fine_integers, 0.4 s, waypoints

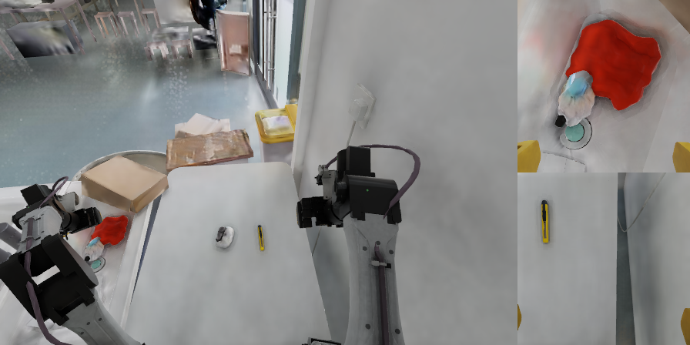R 270 -238 321, 47 0 -88, -1 -100 -1, 94. L 428 520 126, 47 20 -86, 41 -91 1, 75. Camera -57 -57 815, 70 -4 -71, -7 -100 -1
27026,-23834,32117,-30433,216,-7534,9387,42760,52011,12553,-28694,-6139,-7858,7535

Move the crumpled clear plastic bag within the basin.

27028,-23831,32133,-30430,213,-7544,9400,42566,56280,-1714,-28638,-6812,-2791,7614
